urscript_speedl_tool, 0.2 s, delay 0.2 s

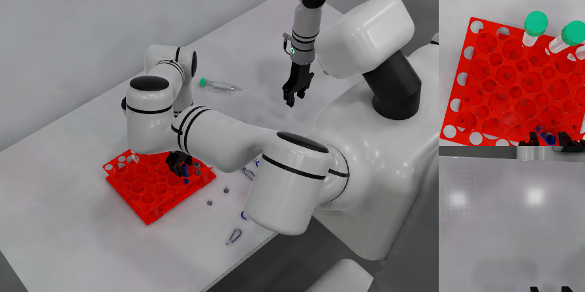R 188 1037 938, 0 100 -1, -72 -1 -70, 33. L -82 1047 739, 0 100 0, 55 0 83, 31. Camera 1118, 0 80 60, 100 0 0

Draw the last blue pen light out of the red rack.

speedl(in_tool([0.000, 0.000, 0.000, 0.00, 0.00, 0.00]), a=5) # right
rq_move(121) # right
speedl(in_tool([0.001, 0.003, -0.002, 0.00, 0.00, 0.00]), a=5) # left
rq_move(148) # left
